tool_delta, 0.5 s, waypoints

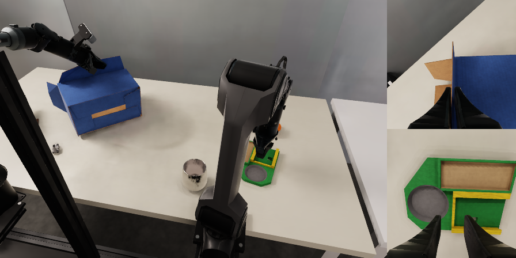R 210 561 573, 0 100 -2, 40 2 92, 28. L -319 429 863, 55 65 53, 55 20 -81, 4. Camera 630, 1 64 77, 100 -1 0

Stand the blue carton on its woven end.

R500500500500500500501 L529550477529507526496
